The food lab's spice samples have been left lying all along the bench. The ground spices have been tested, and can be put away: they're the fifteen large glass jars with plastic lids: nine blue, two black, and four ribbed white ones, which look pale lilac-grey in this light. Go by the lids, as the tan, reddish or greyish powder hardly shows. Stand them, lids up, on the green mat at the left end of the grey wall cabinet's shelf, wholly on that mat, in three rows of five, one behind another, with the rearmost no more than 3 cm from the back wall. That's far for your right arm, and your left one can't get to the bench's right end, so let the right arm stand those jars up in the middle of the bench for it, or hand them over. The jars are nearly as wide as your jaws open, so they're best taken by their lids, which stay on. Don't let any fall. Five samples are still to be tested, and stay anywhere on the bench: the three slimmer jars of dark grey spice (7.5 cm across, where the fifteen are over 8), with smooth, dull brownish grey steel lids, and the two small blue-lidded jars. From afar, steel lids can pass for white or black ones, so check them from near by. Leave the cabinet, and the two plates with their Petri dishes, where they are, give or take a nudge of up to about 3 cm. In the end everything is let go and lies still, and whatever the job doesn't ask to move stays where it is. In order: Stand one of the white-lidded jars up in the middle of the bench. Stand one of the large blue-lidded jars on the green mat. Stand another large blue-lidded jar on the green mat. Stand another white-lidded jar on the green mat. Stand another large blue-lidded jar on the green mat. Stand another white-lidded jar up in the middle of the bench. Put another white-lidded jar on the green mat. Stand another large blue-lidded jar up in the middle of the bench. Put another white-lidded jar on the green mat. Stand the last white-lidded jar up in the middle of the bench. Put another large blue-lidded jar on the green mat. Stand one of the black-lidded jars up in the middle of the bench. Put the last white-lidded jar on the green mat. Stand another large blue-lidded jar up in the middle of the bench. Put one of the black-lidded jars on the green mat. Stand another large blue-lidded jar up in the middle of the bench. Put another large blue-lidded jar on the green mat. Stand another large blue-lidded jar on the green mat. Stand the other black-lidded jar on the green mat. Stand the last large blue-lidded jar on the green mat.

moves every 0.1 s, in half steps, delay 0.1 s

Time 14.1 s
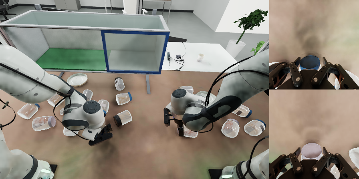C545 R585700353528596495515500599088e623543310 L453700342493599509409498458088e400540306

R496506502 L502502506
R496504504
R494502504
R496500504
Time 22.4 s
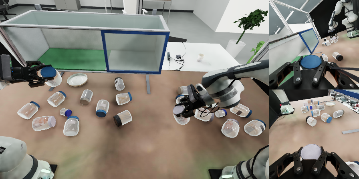C545 R570665369434575507515504599072e643535286 L394607390587517547536545418070e363545253

R452488539501502514490 L428504604500478492490
R450486541501502514490 L426500610499476488490
R456488536501502512490 L433506594500482492490
R454488539501502512490 L435510596498482492490
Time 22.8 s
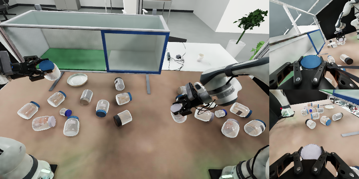C545 R566664371431572507516505599072e641536289 L388603401583508555547543423070e360542262

R452490541501500514490 L435508602497482488490e488476605
R448490543501500516490 L432504610497480486490e494478614
R454492541503502514490 L441510593496484492490
R450494545503502514490 L441514595494484494490
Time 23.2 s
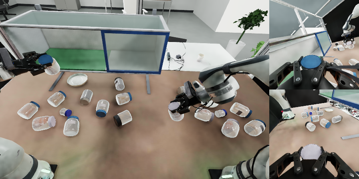C545 R563663373428569508515505599072e640536291 L383600412579499561557537427070e359539272

R446492545503502516490 L437516600494480492490
R441490547503502518490 L432514608493478490490
R448492545503502514490 L441520591494482494490
R447494547503502514490 L441526593492480498490
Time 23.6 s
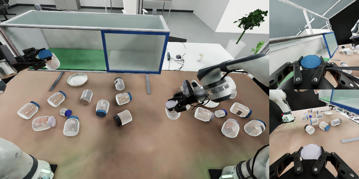C545 R558662376424565509515505599072e637536294 L377598424573493568566531432070e360538282

R443494549503502516490 L437526598490478499490
R435494554505502520490 L432524604488474497490
R445498549505502516490 L439526588488480499490
R443502551505502516490 L437530592486478501490
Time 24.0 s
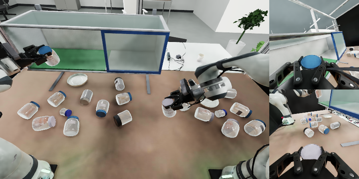C545 R552661381420559510515504599072e634537299 L371598436565490575575526439070e363537292

R441502551505502518490 L433532596484474501490
R435500554505502520490 L428532606482470499490
R445502549505502516490 L439532590482476501490
R445504549505502516490 L439534591480476501490
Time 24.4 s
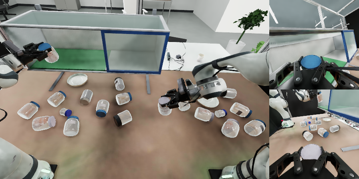C545 R547661384416554511515504599072e630539303 L366598445557490582582521446070e366537299

R443504551505502518490 L435536596480474501490
R437504554507502520490 L430536604478470501490
R447504549505502516490 L441536589480476503490
R449508549505504516490 L441538593478474503490
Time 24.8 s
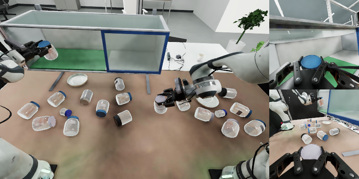C545 R542661387413548511515503599072e627541308 L360598456547492588588516455070e370538306

R449510549505504516490 L435540596478472503490
R445510549507504518490 L430540604476468501490
R452510545507502514490 L439538588480474503490
R454514543505502512490 L439538591480474503490
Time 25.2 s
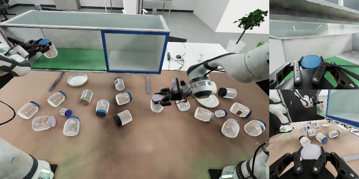C545 R537662391410542513515502599072e623543312 L354600467536497593593511465070e374540314

R456516540505504512490 L435540594478474501490
R454516541505504514490 L430540602478470501490
R460514536505502512490 L439538588480476503490
R462518534505502510490 L441538591480476503490
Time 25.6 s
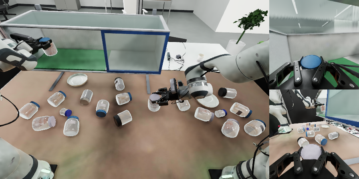C545 R534664394409539513515502599072e620546316 L348602479525502597597505475070e379544323

R464520534505502510490 L437542596480474501490
R464522534505504512490 L430540602480472499490
R468518530505504510490 L437538588484476503490e523556585
R469524528505504510490 L439540588484478503490
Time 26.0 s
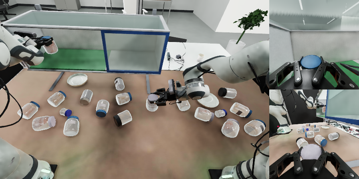C545 R532667395408536514515501599072e618548319 L344604489516506598599501483070e382548331

R471524528502502508490 L437542584486478503490
R471524526502502508490 L434538580486478503490
R473522528502502508490 L438536574488480503490
R475516525504504508490 L445534559488484505490
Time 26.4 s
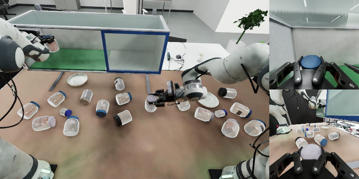C545 R530670396407535514515501599072e616550322 L341606498510509599599499490070e384554339

R479514525504504506490 L451534551490486505490
R481514523502504506490 L454534543490488505490
R481512521502504506490 L456532538492488506490
R481510521502504506490e473520514 L456530536492490506490
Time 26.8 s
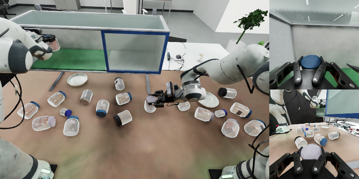C545 R530672396407535514515501599072e615552323 L340607503508511599600498492070e385558344

R481510521502502506490e473520512 L456530534492490506490
R481512521504502506490 L456530532492490506490
R479514519504502506490 L458532530492490506490
R479512519504502506490 L459530526492490506490
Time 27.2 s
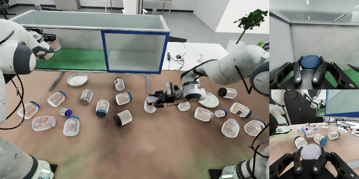C545 R530673397407534514515501599072e613553324 L339608507507511599600498493070e385561347

R479510519 L459530520492490506490
R481506519 L461528516492490506490
R481504519 L461526512492490504490
R483502519 L461526510492490504490
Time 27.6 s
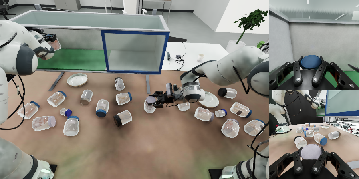C545 R530674397407534514515501599072e613553324 L338609508506512599600498494070e385563348

R483502519 L466522510494492504490
R485506515 L478516509496496504490
R489508511 L490510507
R494506504
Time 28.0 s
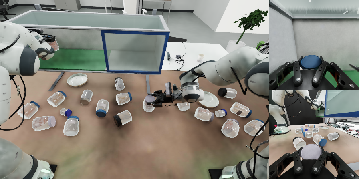C545 R528674399406532515516500599072e611554325 L334612509503514599600500497070e384565350

hold
L502494496
R502494500 L502494494
R502494500 L502496494
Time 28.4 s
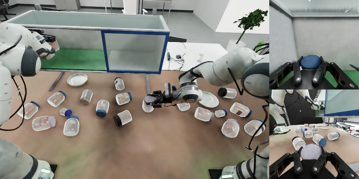C545 R527675399406532515516500599072e610555326 L334612510503514599600500497070e384566351

R502494498 L502498494
R502494498 L502498494
R502494498 L502498494
R502494498 L502498494
R502494498 L502498494
R502494498 L504498494
R502494498 L504500494
R502494498 L506500494
R502496498 L506502494
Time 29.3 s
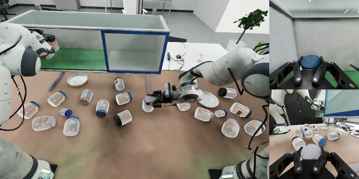C545 R527675399406532515516500599072e610555326 L333611510502514599600500498070e384565351

R502496498 L506502494
R502498496 L504502496
R502500496
R504500496
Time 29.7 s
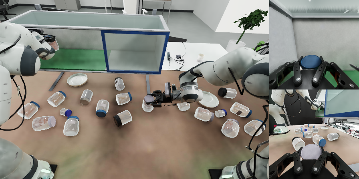C545 R527674400406531515516499599072e611555325 L334611509503514599600500497070e385565350

R504502496
R502500496
hold
hold
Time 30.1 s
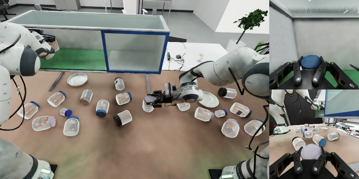C545 R527674399406532515516500599072e611555325 L334611509503515599600500497070e385565350

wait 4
R500506500498500498490 L501502514504500500490
R500508500 L503504524506500500490
R500518500 L502512530508500500490
R500526500498500496490 L500522532508500500490
R500526502 L498522532508498502490
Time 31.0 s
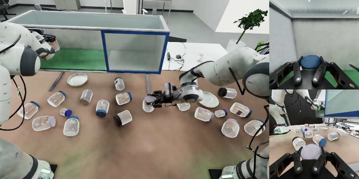C545 R528674398406532515516500599072e611555325 L335612510504513599600499496070e385566351

R498530504 L494524530508498502490
R498534504 L491520527506498502490
R496538506e470524510 L489518525506498502490
R496540506e466526510 L487514523506496502490
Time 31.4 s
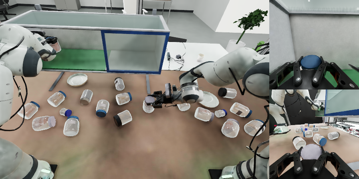C545 R528675398407533515516500599072e610555325 L336615510505514599600499496070e385567352

R494542506 L485514523508496502490
R492542506 L485516523508496504490
R492536506 L487514521506496504490
R493530510 L485512521506496502490e485520517
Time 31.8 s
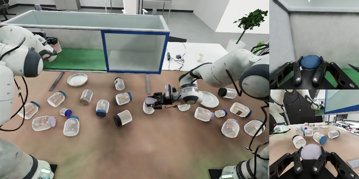C545 R528678397407533515517501599072e609556326 L336617511504513599600499496070e385567352

R493524512 L485508521506496502490e483518515
R491522513 L485504521506496502490
R491520513 L485504519506496502490
R491520513 L485504517506496500490
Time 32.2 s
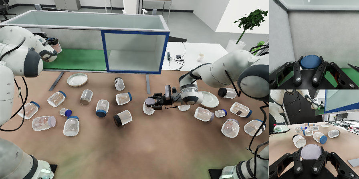C545 R529679397407533515517502599072e608557326 L336617511504512599600500496070e384568353

R491520513 L487504517
R493518510 L489504513
R494512506 L495504510
R498508502 L498506506
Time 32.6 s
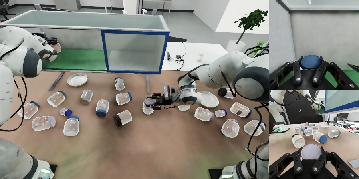C545 R527681399407532515516500599072e606559327 L334617513503510599600500497070e383569354

R502508500 L500506502
R504506498 L502506498
R504506498 L500506496
R504506498 L500506496
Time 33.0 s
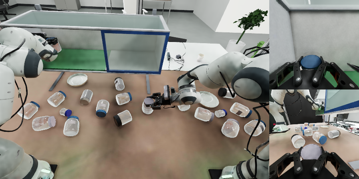C545 R527681399407532515516500599072e606559327 L334617514503510599600500497070e383570354

R504506498 L500506496
R504506498 L500506496
R504506498 L500506496
R504506498 L500506496
R504506498 L500506496
R504506498 L500506496
R504506498500502498517 L500506496498500500518
R504506498500502498517 L500506496498500500518
R504506496500502498517 L500506496498500500518
R502500496500500500505 L502504498498500500510
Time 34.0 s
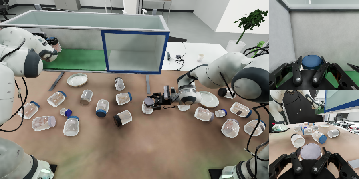C545 R528682400407534516517500599088e606559327 L334618513502510599600500498088e383570354

R498494496 L506500500
R498492496 L506498500
R498490496 L506498500
R498490496 L504498500
R498490498 L504498500
R500490498 L504498500
R500490498
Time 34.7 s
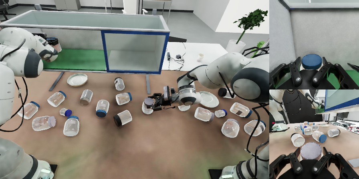C545 R527683399407534516516500599088e605559327 L334618513502511599600500498087e383570354

R506482498 L501496490
R514476497 L503496480
R528456494 L504494458
R542440492 L508490435
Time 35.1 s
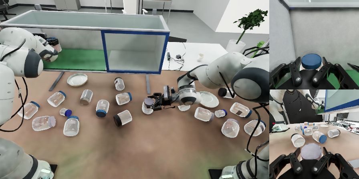C545 R528681399407533516517500599088e607558326 L334619513502512599600500498087e383569353

R555424489 L511482413
R563414482 L514476399
R571418478492500496500 L520476399504506502500
R575426476484506495500 L529478402502508504500
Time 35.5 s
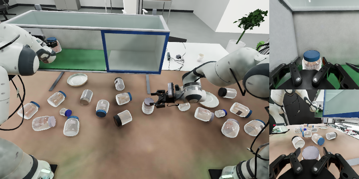C545 R534671400407532518518498598088e612552322 L335619503502513599600501498087e384562347

R585438473474512493500 L543484404500516508500
R591446471466518494500 L555490405497524514500
R593454473462522494500 L567492404495532518500
R593458473462526494500 L571492404495536520500
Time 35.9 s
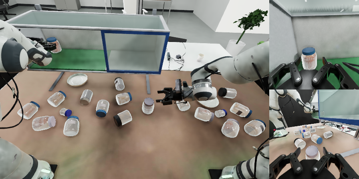C545 R545663398409536523528510595088e622545314 L341619491510516598599506489087e383553338

R575466476468520494500 L560488421497530516500
R571470476468520494500 L564488422499530518500
R573474478466522494500 L568490422497534522500
R563480482472520494500 L560490433499530520500
